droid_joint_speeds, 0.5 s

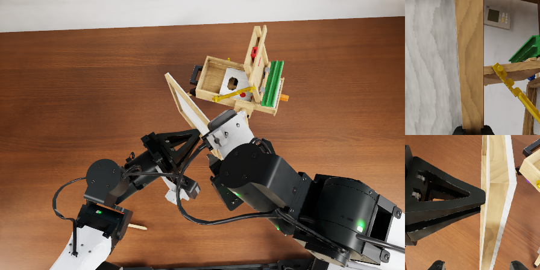R joints 62 72 93 -66 21 18, 202 -7 363, 63 40 -67, 56 -83 2, 34. L joints -21 59 23 40 37 75, 268 37 279, 53 -84 6, -16 -17 -97, 9. Camera 27 32 896, 37 -2 -93, -5 -100 0

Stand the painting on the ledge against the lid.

[-0.04, 0.02, -0.07, 0.10, -0.03, -0.03, 0.64, 0.00, 0.00, 0.00, 0.00, 0.00, 0.00, 1.00]
